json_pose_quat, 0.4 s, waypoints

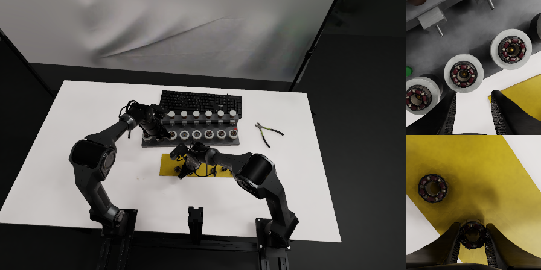R 250 44 30, 12 17 -98, 81 -59 0, 24. L 364 196 105, 16 -7 -98, -38 -92 0, 33. Camera -131 -20 983, 50 1 -86, 6 -100 2
{"right": {"position": [0.250, 0.044, 0.030], "rotation": [0.049, -0.886, -0.451, -0.095], "gripper": 0.024}, "left": {"position": [0.364, 0.196, 0.105], "rotation": [0.018, 0.977, -0.194, 0.086], "gripper": 0.033}}

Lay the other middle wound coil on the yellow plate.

{"right": {"position": [0.250, 0.044, 0.025], "rotation": [0.047, -0.886, -0.452, -0.090], "gripper": 0.037}}
